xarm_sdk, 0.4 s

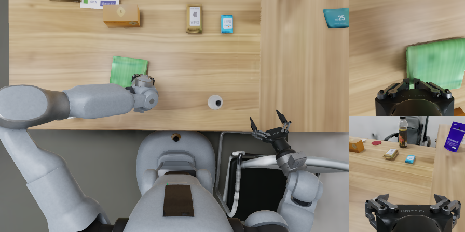R 303 -336 185, 79 22 -57, 27 -96 0, 102. L 471 150 45, 36 11 -92, 16 97 18, 9. Camera 315 9 1061, -3 0 -100, 0 -100 0
right.set_servo_cartesian([303.1, -336.0, 185.4, 179.6, -55.5, 16.0])
right.set_gripper_position(850)
left.set_servo_cartesian([471.0, 150.4, 45.3, 169.2, 19.7, 167.1])
left.set_gripper_position(79)

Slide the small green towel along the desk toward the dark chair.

left.set_servo_cartesian([468.0, 125.3, 43.5, 169.1, 19.6, 166.7])
left.set_gripper_position(0)
